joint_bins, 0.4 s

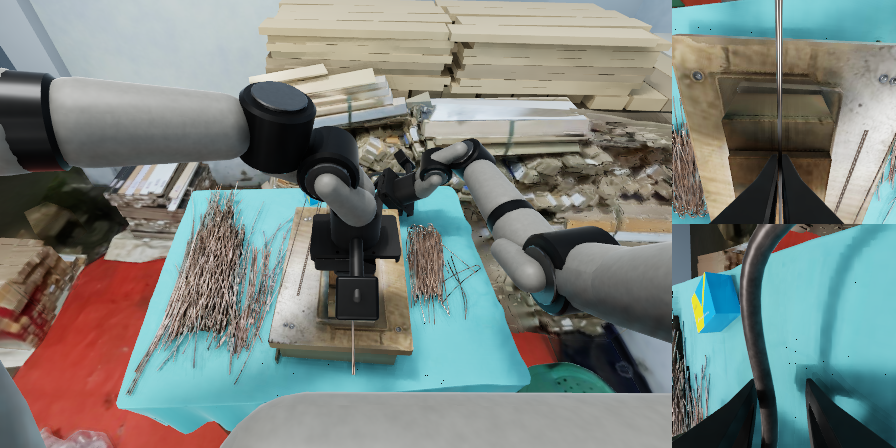R joints -32 -2 -2 -56 51 68 -6, 631 -10 25, 29 71 -64, 4 -68 -74, 31. L joints -75 54 -78 -129 -24 -23 -75, 331 39 157, 1 0 -100, 2 100 0, 3. Torso joints 708. Base. Camera 64 60 530, 70 0 -71, 0 -100 0

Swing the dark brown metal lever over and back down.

147 138 146 75 162 160 167 93 125 127 132 128 138 127 121 0 128 128 128 128
